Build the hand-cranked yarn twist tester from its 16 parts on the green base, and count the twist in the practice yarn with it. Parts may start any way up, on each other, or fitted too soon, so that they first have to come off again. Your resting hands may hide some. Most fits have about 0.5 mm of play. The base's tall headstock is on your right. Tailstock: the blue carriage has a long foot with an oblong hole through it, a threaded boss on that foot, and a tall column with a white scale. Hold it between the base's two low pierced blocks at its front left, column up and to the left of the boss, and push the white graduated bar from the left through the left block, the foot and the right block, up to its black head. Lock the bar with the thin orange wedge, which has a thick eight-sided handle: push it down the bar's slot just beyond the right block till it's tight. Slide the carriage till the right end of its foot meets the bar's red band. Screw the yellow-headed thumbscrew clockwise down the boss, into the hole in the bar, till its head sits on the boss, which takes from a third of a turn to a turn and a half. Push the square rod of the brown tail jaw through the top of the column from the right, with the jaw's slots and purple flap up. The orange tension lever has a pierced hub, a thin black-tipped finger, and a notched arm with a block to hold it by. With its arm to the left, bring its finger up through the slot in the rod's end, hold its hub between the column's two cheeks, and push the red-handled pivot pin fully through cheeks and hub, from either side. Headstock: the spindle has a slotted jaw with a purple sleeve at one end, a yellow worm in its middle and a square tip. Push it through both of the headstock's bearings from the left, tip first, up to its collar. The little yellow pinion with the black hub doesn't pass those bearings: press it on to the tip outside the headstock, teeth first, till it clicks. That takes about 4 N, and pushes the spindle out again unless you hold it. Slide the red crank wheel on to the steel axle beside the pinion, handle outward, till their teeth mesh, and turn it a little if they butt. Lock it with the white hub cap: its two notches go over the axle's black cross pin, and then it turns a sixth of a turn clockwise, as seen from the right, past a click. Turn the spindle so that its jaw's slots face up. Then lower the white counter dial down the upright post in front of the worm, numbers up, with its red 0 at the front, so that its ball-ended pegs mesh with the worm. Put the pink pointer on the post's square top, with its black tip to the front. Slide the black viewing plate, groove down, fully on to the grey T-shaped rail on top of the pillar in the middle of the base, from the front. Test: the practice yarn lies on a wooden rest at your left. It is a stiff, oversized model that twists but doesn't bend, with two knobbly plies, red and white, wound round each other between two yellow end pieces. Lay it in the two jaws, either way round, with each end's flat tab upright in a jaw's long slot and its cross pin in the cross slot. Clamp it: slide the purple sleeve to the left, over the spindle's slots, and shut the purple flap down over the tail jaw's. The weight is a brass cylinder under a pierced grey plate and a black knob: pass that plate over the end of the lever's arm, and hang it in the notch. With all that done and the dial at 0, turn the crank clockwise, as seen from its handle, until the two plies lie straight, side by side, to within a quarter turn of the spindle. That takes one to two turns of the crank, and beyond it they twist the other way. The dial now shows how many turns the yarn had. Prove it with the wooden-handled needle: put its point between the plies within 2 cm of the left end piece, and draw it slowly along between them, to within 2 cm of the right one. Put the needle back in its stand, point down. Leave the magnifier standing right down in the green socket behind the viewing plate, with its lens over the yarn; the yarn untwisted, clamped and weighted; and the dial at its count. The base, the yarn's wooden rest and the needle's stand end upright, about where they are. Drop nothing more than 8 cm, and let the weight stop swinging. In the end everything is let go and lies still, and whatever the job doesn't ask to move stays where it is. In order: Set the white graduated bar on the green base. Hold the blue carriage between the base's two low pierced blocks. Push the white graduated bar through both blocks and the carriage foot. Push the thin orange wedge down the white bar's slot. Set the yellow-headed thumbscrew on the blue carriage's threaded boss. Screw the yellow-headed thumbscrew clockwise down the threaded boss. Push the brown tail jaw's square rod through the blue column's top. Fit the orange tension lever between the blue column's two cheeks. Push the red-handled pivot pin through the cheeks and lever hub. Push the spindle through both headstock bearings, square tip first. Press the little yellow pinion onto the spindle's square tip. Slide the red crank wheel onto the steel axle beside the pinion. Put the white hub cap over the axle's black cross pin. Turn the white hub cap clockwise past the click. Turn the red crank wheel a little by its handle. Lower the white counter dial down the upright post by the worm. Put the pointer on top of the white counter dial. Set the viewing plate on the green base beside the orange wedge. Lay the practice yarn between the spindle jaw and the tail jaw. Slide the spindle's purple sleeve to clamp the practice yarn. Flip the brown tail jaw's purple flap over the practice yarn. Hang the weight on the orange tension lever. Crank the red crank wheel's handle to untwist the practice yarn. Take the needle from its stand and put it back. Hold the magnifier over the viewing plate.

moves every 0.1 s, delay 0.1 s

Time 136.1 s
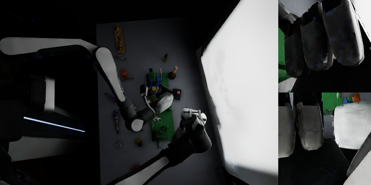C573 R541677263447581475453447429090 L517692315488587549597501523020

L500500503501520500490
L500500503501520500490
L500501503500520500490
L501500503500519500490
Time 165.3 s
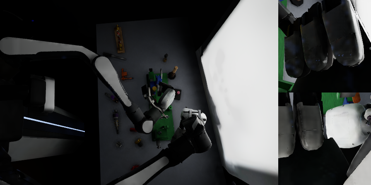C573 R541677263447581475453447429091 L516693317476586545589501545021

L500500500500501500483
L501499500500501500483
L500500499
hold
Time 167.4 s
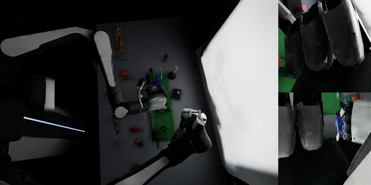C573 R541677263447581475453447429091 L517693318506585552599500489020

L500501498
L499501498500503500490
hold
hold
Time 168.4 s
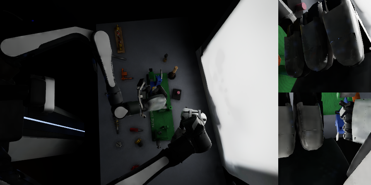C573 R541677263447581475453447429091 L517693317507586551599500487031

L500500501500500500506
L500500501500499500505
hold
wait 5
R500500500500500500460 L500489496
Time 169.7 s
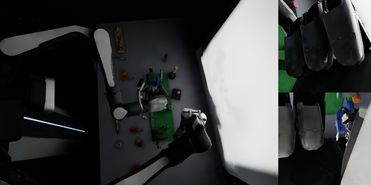C573 R541677263447581475453447429050 L517685314506586551599501487034

L517452517
R476494508511505508500 L522451527
R452488516521510515500 L523452531
R439484511521511518500 L522453531
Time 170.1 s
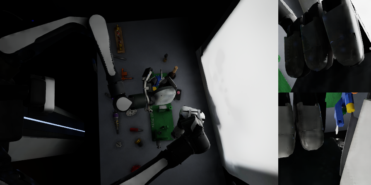C573 R534675268440579487453451426044 L523667320506585552599501487034

R439484499516512517500 L522453529
R437489493511513516500 L513471518
R434493492507513515500 L505489508
R431503492501514512500 L500501502
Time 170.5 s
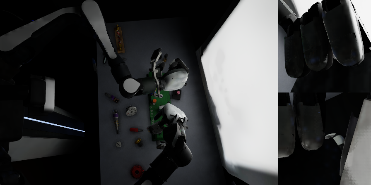C573 R509669273422560515451456425044 L530652329507585551599499488034

R429511491497515510500
R430523495496513501500
R432531499495511494500
R443530512500500484500
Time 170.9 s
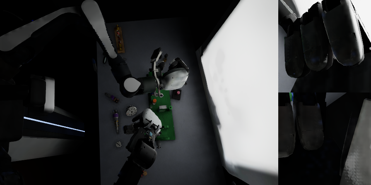C573 R486675272424556532437449441044 L530652329506586551599500488034

R454528522504489478500
R482525527504482475500
R503525527501479476500
R524525528497481475500
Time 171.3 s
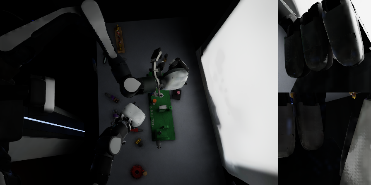C573 R478685280446579527431476432044 L530652329506586551599500488034

R535524529495484474500
R541522532495485473500
R542521533494486474500
R523516522496492486500
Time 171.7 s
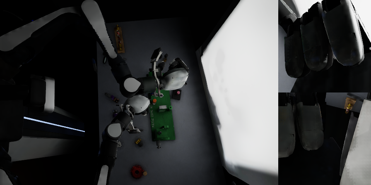C573 R496692290479597512443498418044 L530652329506586551599500488034

R503510512499498498500
R497504504
R499501501
hold
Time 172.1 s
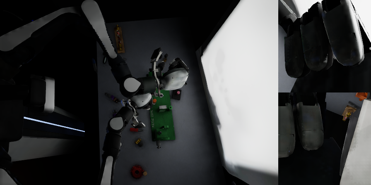C573 R499694294486599509446501416044 L530652329506586551599500488034

hold
R487496505
R474491511
R470489514
R465490518
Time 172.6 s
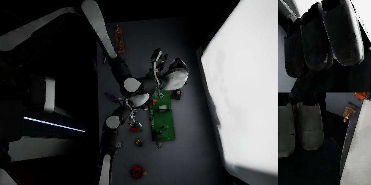C573 R495694295486599509444499417044 L530652329506586551599500488034

R463493518
R466495515
R464500516
R463504517
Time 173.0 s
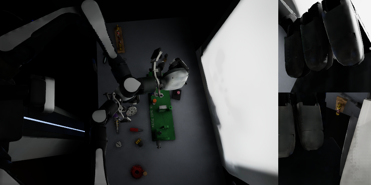C573 R483691300486599509445500417044 L530652329506586551599500488034

R464506515
R464514515
R466521514
R470523511
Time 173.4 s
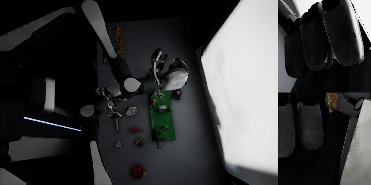C573 R471695306488599510446502416044 L530652329506586551599500488034

R477525507
R487525504
R493522502
R495519500
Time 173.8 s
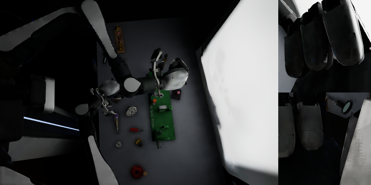C573 R465702308486599510446501416044 L530652329506586551599500488034

R496514501
R497512500
R498510500
R499510500
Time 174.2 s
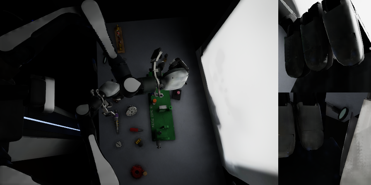C573 R464707308486599509446500416044 L530652329506586551599500488034

R499509500
R499509500
R499508500
R499505500
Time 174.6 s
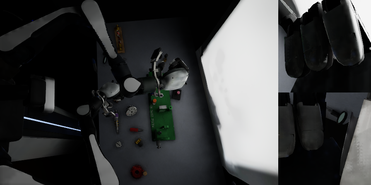C573 R464710308486599509446500416044 L530652329506586551599500488034

R500502500
hold
hold
R500503500
R500505501
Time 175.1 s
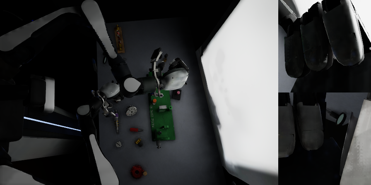C573 R464711308486599509446500416044 L530652329506586551599500488034

R499507500
R499507500
R500500500
hold
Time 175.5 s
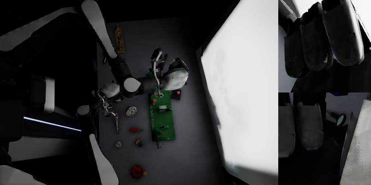C573 R464712308486599509446501416044 L530652329506586551599500488034

hold
hold
R500500500500500500460
R500500500500500500460
R501500500500500499474
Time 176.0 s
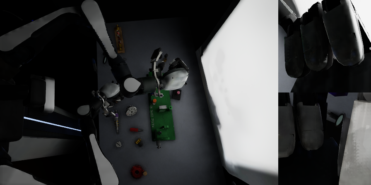C573 R464712308486599509446500416024 L530652329506586551599500488034

R501500500500500499485
R500500500500500500485
R501500500500500500485
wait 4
R500487500 L512514510488506499540
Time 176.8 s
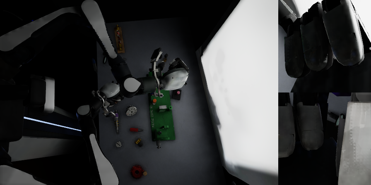C573 R464712308486599509446500416018 L530652329506586551599500488034

R500473500 L525528519475512498540
R512455499502504499490 L523538536471512502540
R528443499503509498490 L517542548472509505535
R550446495503518498490 L503540551472508508525
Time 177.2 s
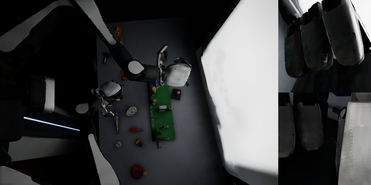C573 R464704307482598508443496418018 L538665332512598516596493472071

R564453493504524497490 L492536552473509510516
R572462491504528497490 L476526555473508513510
R575469489504530498490 L464519560475507516507
R576476490503530498490 L456511562478503518505
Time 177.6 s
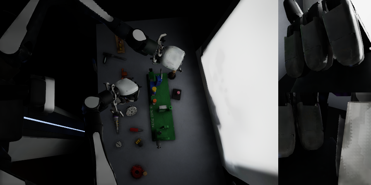C573 R485689304486598516421499439018 L532679346494596474592496462087

R576479491503531499490 L453507566484503519500
R576487494503532499490 L472502547495502510500
R575493499503531499490 L491498523499499503500
R552503511502520500490 L500498503
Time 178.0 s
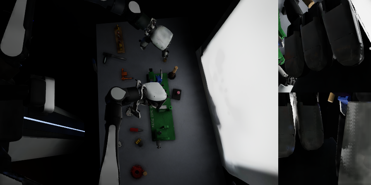C573 R514684300494597523403499478018 L518682366476587457592506461089

R529509523501510499490 L499500497
R508508522 L500500499
R497505517
R495502508
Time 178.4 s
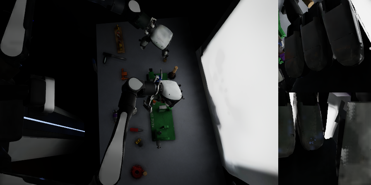C573 R526685304499597525400501493018 L518682366475586456591506460089

R497501503
hold
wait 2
R500500501500497501490
R500500501500494501490
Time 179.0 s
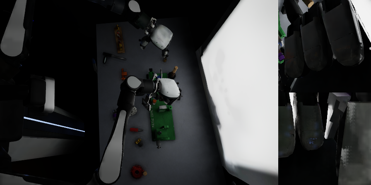C573 R525686306498597525400500491018 L518682365475586456591506460089

R501499502500494501490
R501499501500495501490
R500499504501497501490
R499500506
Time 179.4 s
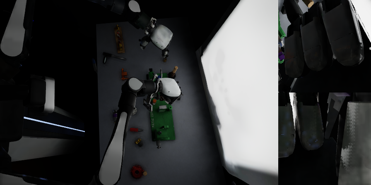C573 R525686306495597525401499485018 L518682365475586456591506460089

R499500505
R499499503
R499499502
hold
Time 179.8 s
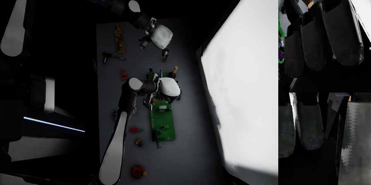C573 R525686307494597525401498485018 L518682365475586456591506460089

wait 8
R500500503
R500500505
R500500506
R500500507
R500500507
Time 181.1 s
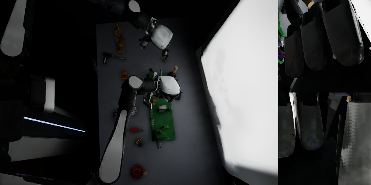C573 R525686309494597525401498484018 L518682365475586456591506460089

R500499507
R499499508
R499499509
R500500507
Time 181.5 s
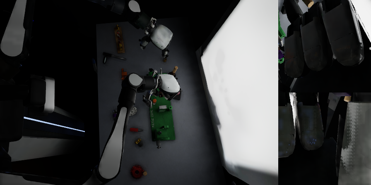C573 R524686311494597525401498485018 L518682365475586456591506460089

R500500507
R500500508
R500499507
R499499508
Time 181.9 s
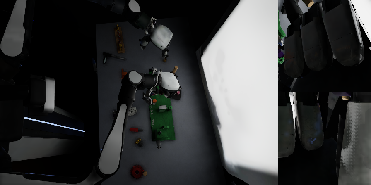C573 R524686314494597525401498485018 L518682365475586456591506460089

R500499508
R500499507
R499500508
R499500509
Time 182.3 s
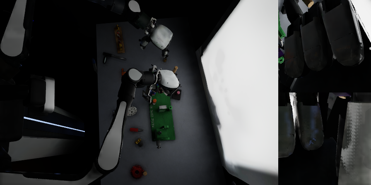C573 R524686316494597525401498485018 L518682365475586456591506460089

R500500508
R499499508
R500499508
R500500507
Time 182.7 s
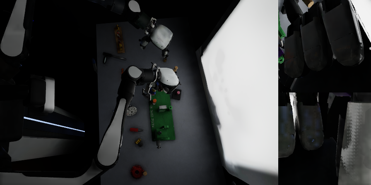C573 R524686319494597525401498485018 L518682365475586456591506460089

R499500508
R499500508
R499500507
R499499508
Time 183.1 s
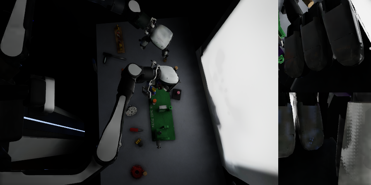C573 R524686321494597525401498485018 L518682365475586456591506460089

R500499508
R500500508
R499500508
R499500509
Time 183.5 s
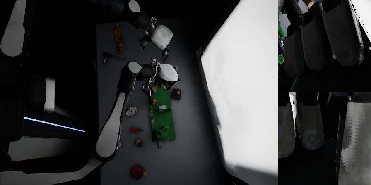C573 R524686324494597525401498485018 L518682365475586456591506460089

R499500507
R499500505
R499499504
R500500500500500500490
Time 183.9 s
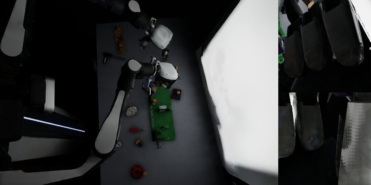C573 R524687324494597524401498485018 L518682365475586456591506460089

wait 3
R500500500500500500523
R500500501500500500523
R500500500500500500516
R500500500500500500511
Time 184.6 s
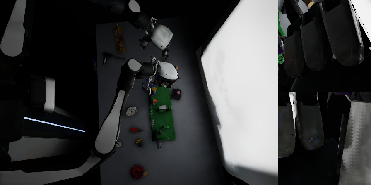C573 R524686325494597524401498485026 L518682365475586456591506460089

R500500499500500500508
R501500499500500500506
R501500499500500500505
R500500500500500500505
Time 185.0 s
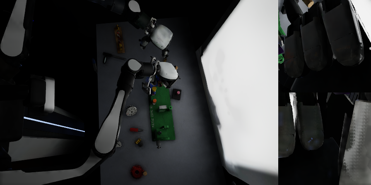C573 R524686325494597524401498484031 L518682365475586456591506460089

R500500500500500500505
R500500500500500500505
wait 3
R500487498 L483513505505491505460
R501474496 L466526509509482510460
R513463489 L455534509512480509473
R525460482 L454534510514481506489
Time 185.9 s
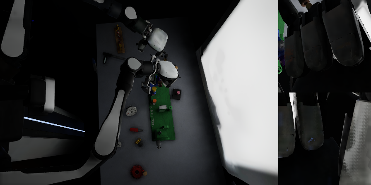C573 R523680325492597524402496483032 L509690367475587458596518479055

R545473471 L450531500510481499500
R558486464 L449528493510484492500
R543494472501503499500 L452516478504491486500
R521499482500504500500 L452507461495493483500
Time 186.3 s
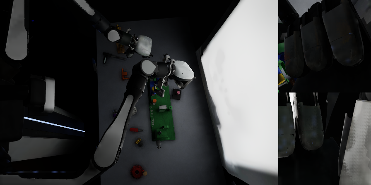C573 R538671317494597525402499482032 L493700366489591461599514505053

R505501493 L455506461493499488500
R498502502 L458510466491501493500
R498501502 L474509481494501497500
R498501502 L489505493
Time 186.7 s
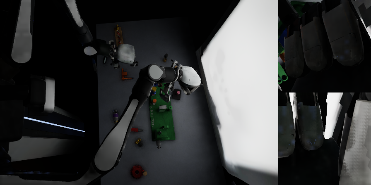C573 R541671313495597524401499486032 L478703353504587451600499508053

hold
hold
hold
hold
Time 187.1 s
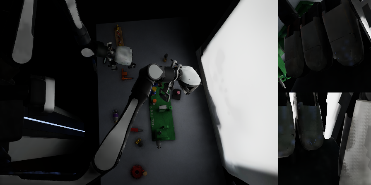C573 R541671313495597524401499485032 L476704352504587451600500508053

hold
L500506498
L500511496
L499513495
L499510495
L499508497
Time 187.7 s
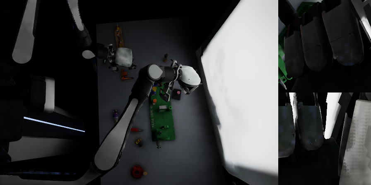C573 R541671313495597524401499485032 L476706351505587450600499507053

L500508498
L500508498
L499508498
L499508498
